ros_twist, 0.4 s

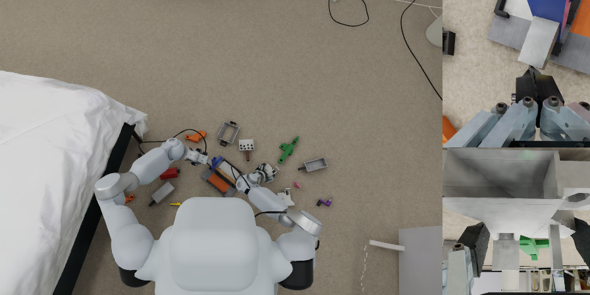R 447 -291 17, 46 -54 -70, 77 64 1, 69. L 479 70 73, 8 -49 -87, -92 30 -26, 0. Camera 43 -14 1495, 34 0 -94, 1 -100 0

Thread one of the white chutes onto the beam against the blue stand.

right_twist: {linear: {x: 0.001, y: 0.000, z: 0.043}, angular: {x: 0.00, y: 0.00, z: 0.00}}
right_gripper: {position: 0.056}
left_twist: {linear: {x: 0.000, y: 0.000, z: 0.000}, angular: {x: 0.00, y: 0.00, z: 0.00}}
left_gripper: {position: 0.000}
